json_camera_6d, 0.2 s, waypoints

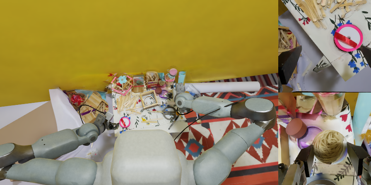R 230 4 1298, -4 -14 99, 99 -11 3, 50. L -165 175 1207, 29 -9 95, 86 47 -22, 88. Camera 1287, -2 -40 -92
{"right": {"position": [0.230, 0.004, 1.298], "rotation": [-0.104, -0.984, -0.147, 0.994, -0.110, 0.028], "gripper": 0.050}, "left": {"position": [-0.165, 0.175, 1.207], "rotation": [0.425, -0.880, -0.211, 0.857, 0.466, -0.217], "gripper": 0.088}}

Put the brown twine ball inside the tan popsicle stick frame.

{"right": {"position": [0.231, 0.005, 1.297], "rotation": [-0.101, -0.983, -0.151, 0.994, -0.106, 0.027], "gripper": 0.009}, "left": {"position": [-0.171, 0.173, 1.202], "rotation": [0.428, -0.880, -0.206, 0.858, 0.467, -0.213], "gripper": 0.089}}
